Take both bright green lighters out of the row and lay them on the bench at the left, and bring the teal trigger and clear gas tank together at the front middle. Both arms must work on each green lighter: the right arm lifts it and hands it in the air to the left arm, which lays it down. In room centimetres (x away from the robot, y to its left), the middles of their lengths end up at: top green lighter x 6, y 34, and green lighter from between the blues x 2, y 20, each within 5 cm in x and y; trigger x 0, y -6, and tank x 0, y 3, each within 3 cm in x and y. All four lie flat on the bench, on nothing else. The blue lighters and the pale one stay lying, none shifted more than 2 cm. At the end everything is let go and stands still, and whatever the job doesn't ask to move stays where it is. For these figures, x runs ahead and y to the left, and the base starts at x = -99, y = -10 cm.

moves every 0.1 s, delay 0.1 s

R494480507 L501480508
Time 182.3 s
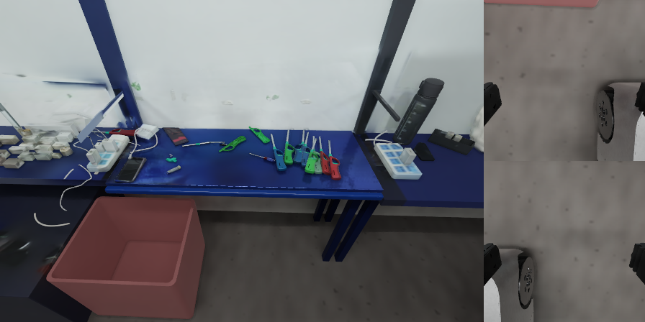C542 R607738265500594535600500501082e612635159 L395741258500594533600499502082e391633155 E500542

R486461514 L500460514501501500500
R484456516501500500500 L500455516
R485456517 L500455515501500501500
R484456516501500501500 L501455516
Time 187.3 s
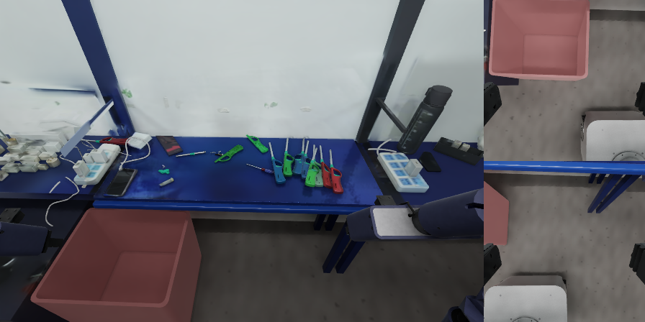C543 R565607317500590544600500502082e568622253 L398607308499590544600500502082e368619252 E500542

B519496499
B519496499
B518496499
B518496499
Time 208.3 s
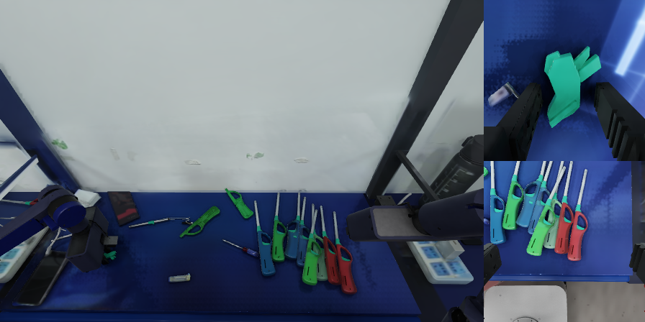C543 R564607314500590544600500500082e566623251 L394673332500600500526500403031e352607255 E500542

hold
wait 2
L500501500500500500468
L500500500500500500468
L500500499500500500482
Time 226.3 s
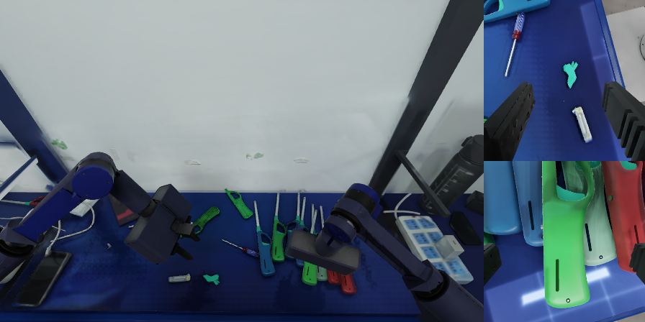C542 R547659322509597524594500465082e612618264 L468636320549587490479500402041e378608270 E500542

hold
hold
hold
R500501500500500500469
R500502501500500500469
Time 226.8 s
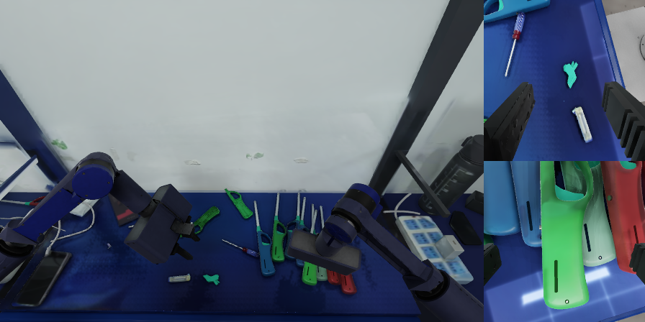C542 R548659322509597524594500465075e613618264 L468636320549587490479500402041e378608270 E500542

R500503501500501499482
R500503501500501499495
R499502501
R500502501
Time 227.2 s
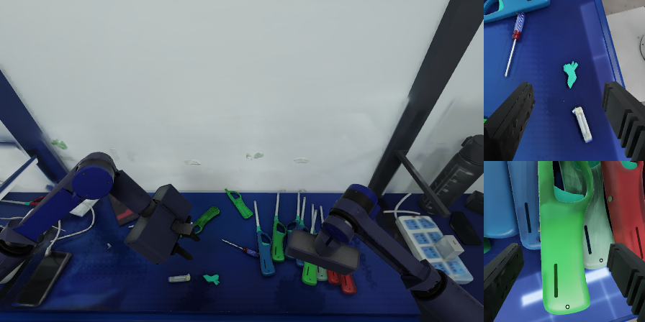C542 R548660323510597524593499464053e612617265 L468636320549587490479500402041e378608270 E500542

R500503501
R500503501
R500502501
R500502501
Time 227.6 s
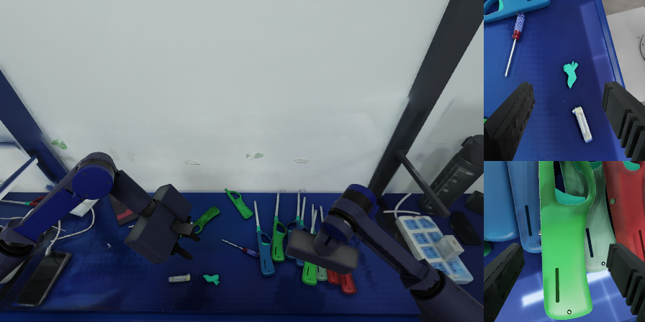C542 R548661323510597524593500463052e612617265 L468636320549587490479500402041e378608270 E500542

R500502501
R500503500
R500503500
R500503500
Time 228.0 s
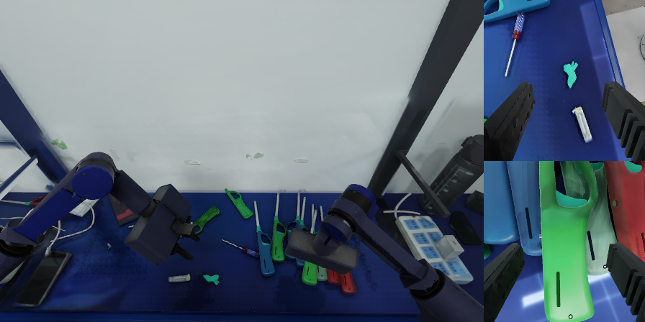C542 R548662324510596524593500463052e612618265 L468636320549587490479500402041e378608270 E500542

R500503500
R500503500
R500503499
R500503499
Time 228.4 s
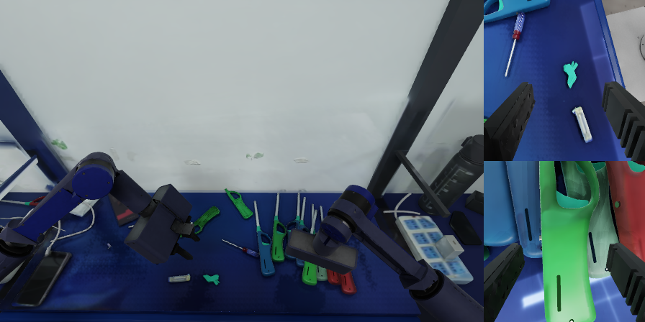C542 R548662324510596525593500463052e612618264 L468636320549587490479500402041e378608270 E500542

R500503500
R501503500
R500503500
R500503500
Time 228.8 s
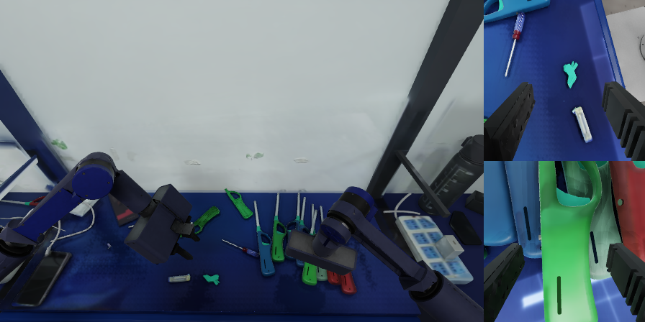C542 R547663324510596525593500463052e612618264 L468636320549587490479500402041e378608270 E500542

R500503500
R500503499
R500503499
R500503500
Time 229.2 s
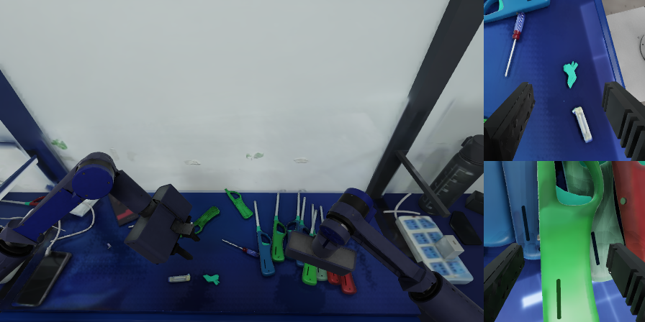C542 R547664324510596525593500463052e612618264 L468636320549587490479500402041e378608270 E500542

R500503500
R500503500
R500503500
R500503500
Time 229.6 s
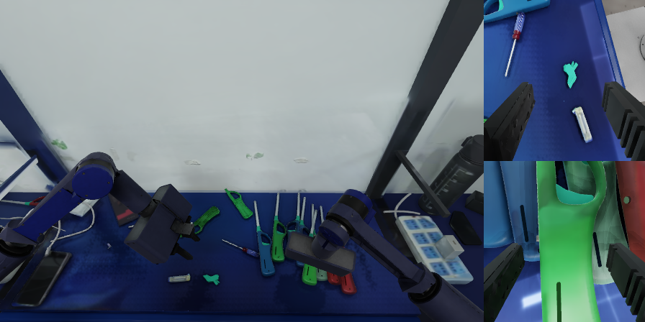C542 R547665324510596525593500463052e612619263 L468636320549587490479500402041e378608270 E500542

R500503500
R500503499
R501503499
R500503500
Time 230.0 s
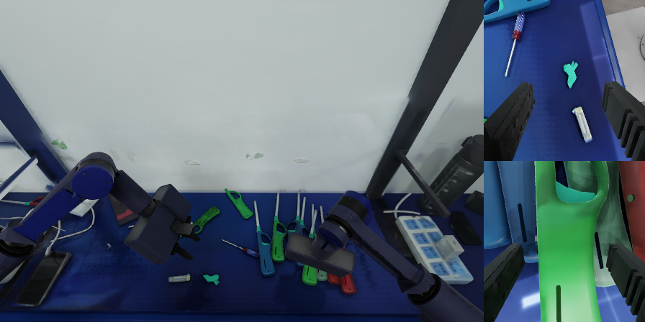C542 R547666324510596525593500463052e612619263 L468636320549587490479500402041e378608270 E500542

R500502500
hold
hold
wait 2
R500501500500500500460
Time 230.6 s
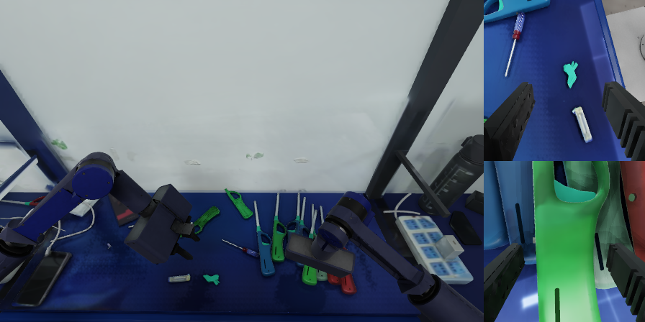C542 R548667324510596525593500463052e612619263 L468636320549587490479500402041e378608270 E500542

R500501500500500500460
R500500500500500500462
R500500500500500500466
R500501500500500500466
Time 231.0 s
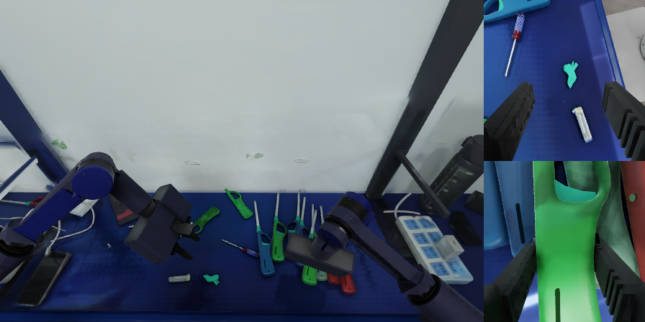C542 R547667324510596525593500463035e612619263 L468636320549587490479500402041e378608270 E500542

R500501500500500500466
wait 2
R500492500
R500483499
R490472497
R480464495
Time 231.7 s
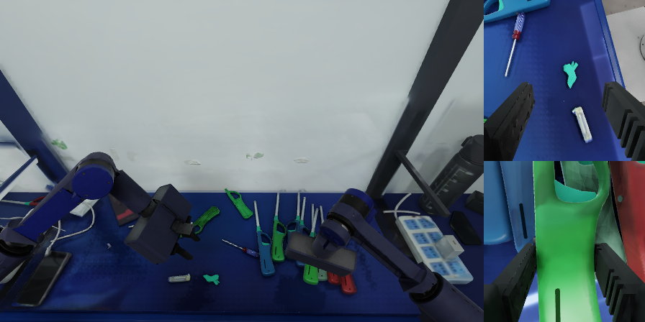C542 R547662323511596524593499463035e611618264 L468636320549587489479500402041e378608270 E500542

R476461494
R476461494
R486479497
R496495499
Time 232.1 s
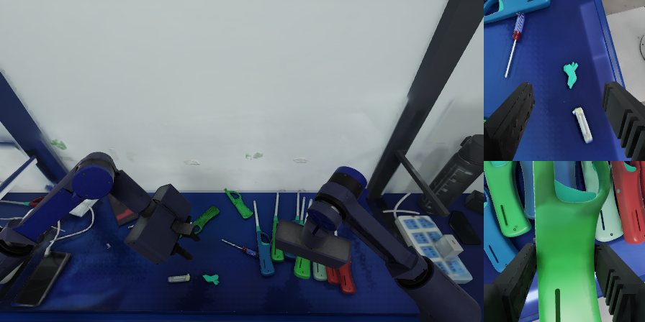C543 R537646321510596525593500464035e603613270 L468636320549587490479500402041e378608270 E500542

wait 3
R499501500500499500490e500500500
R497502500499496500490e500500501
R493502500498492500490e499499501
R489502500498488500490e498498502
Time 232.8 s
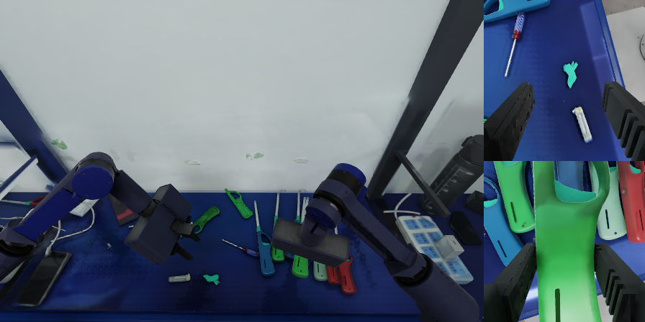C543 R537646321509597524595499468035e602612271 L468636320549587490479500402041e378608270 E500542

R486502500498484500490e498497503
R483502500498481500490e497496504
R481503499498479500490e497496504
R479503499498477500490e496495504
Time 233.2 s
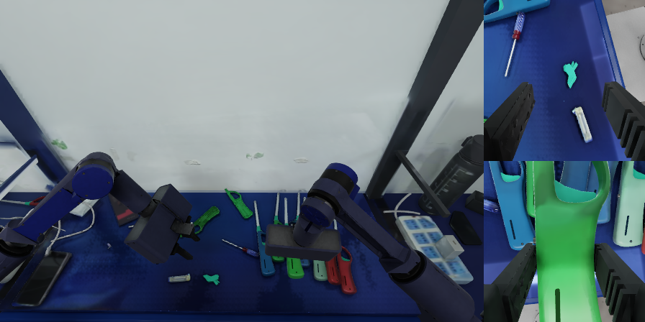C543 R531647321503597523600498494035e601611272 L468636320549587490479500402041e378608270 E500542

R478503499498475501490e496495505
R477502498498474501490e496494505
R476502497498473501490e495494506
R475502497499472501490e495494505
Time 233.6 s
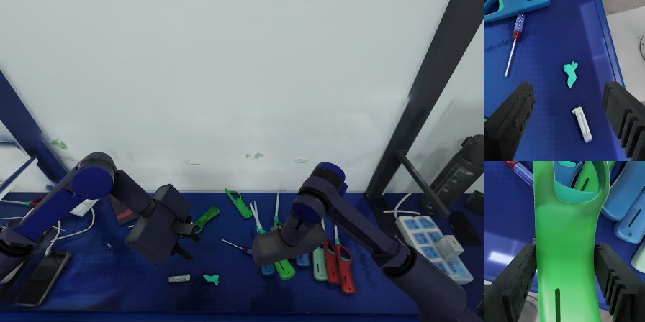C542 R521648320494598519594499533035e599609274 L468636320549587490479500402041e378608270 E500542

R476501497500473502490e496494505
R476501497500474502490e496494505
R477501497501474502490e496493505
R478500496501475503490e497494505
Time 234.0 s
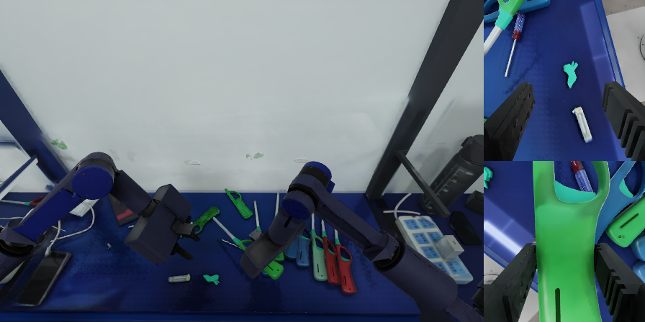C542 R510649319485598514572501569035e597606276 L468636320549587490479500402041e378608270 E500542

R480499496501477503490e496494504
R481499497502479503490e496494504
R483499497502480502490e496495504
R485499497502483502490e496495503
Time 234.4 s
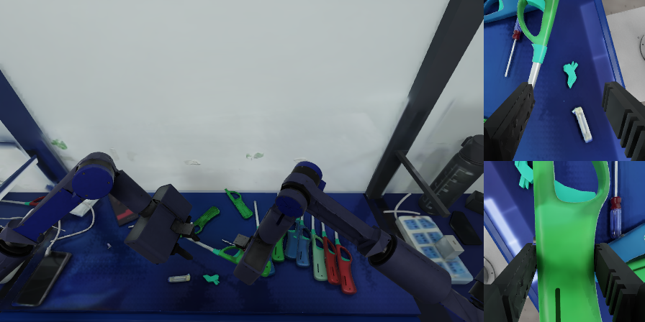C542 R502649317477597510543501590035e596603278 L468636320549587490479500402041e378608270 E500542

R487499498502486503490e498496503
R490500499501489502490e498497502
R493500499501492501490e498498502
R495500499501495501490e499499501
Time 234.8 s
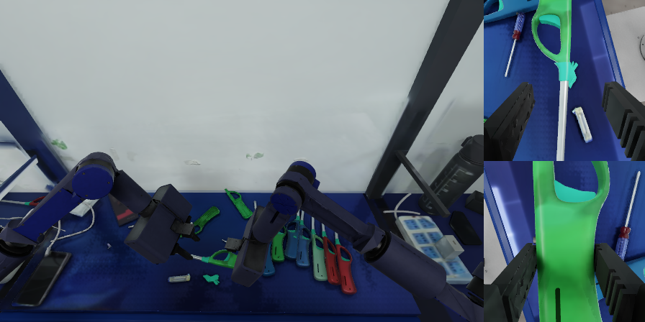C542 R496648316472596507523500597035e595602279 L468636320549587490479500402041e378608270 E500542

R498500499e500500500
hold
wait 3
R498492501
R496484502500501500490
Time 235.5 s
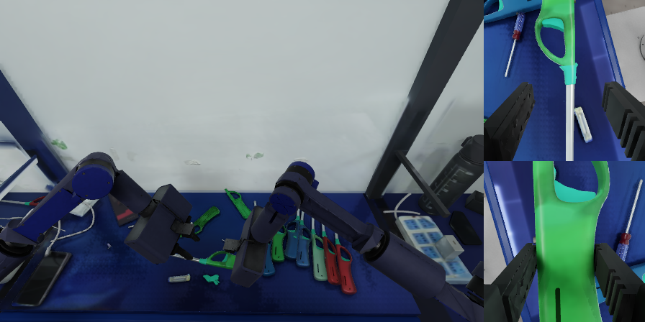C542 R496648316471596507522500598035e594601279 L468636320549587490479500402041e378608270 E500542

R495481503
R494481502500501500490
R494481502
R495481502500501500490
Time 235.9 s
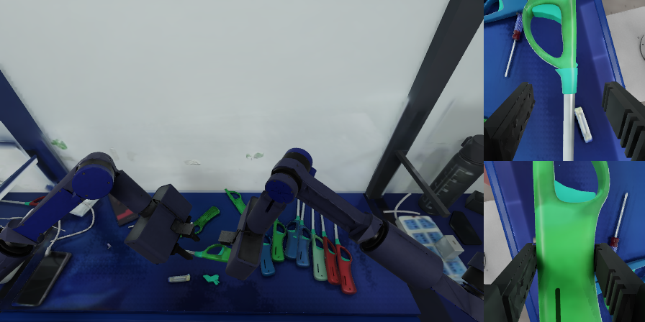C542 R493640317471596507523499597035e591597281 L468636320549587490479500402041e378608270 E500542

R497489501
R499498500
hold
hold
